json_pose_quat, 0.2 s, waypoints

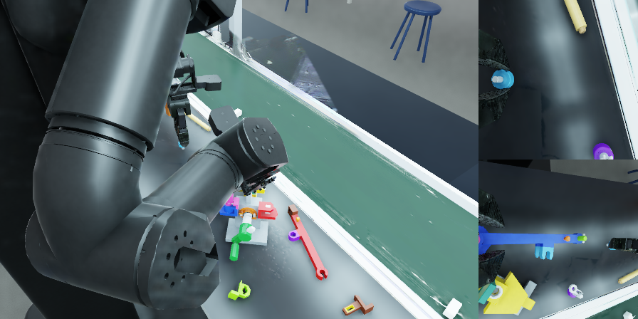R 119 -102 113, 4 55 -83, 100 -8 0, 31. L 163 210 35, -2 0 -100, -25 -97 0, 25. Camera -169 -601 717, 42 62 -66, 83 -56 0
{"right": {"position": [0.119, -0.102, 0.113], "rotation": [0.195, -0.703, -0.650, -0.211], "gripper": 0.031}, "left": {"position": [0.163, 0.210, 0.035], "rotation": [0.001, 0.992, -0.127, -0.008], "gripper": 0.025}}

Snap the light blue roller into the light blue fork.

{"right": {"position": [0.120, -0.092, 0.101], "rotation": [0.191, -0.705, -0.648, -0.215], "gripper": 0.026}, "left": {"position": [0.170, 0.198, 0.058], "rotation": [0.012, 0.993, -0.118, -0.013], "gripper": 0.000}}
